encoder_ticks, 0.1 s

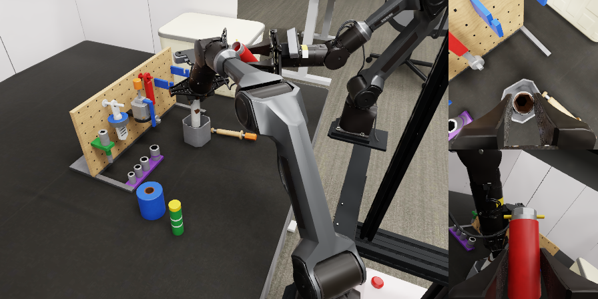R joints 21 65 -14 -6 -44 -29, 303 -183 261, 91 41 -3, 36 -77 53, 38. L joints -42 134 -123 0 50 -1, 431 -108 149, 40 -38 -84, -69 -73 0, 26. Camera 50 620 639, 29 -71 -64, -93 -38 1
2292,2788,1891,1976,1543,1719,38,1569,3568,653,2053,2619,2041,26

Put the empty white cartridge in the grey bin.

2292,2788,1891,1976,1543,1719,0,1566,3580,722,2055,2532,2039,0
